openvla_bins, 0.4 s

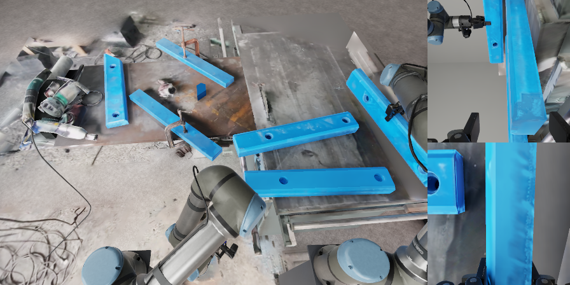R 791 -109 1085, -2 56 83, 98 -17 13, 40. L 116 253 966, 69 -61 39, 3 55 83, 74. Camera 995, -1 -56 -83

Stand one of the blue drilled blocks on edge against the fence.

143 123 132 127 134 136 1 119 126 138 128 128 128 218
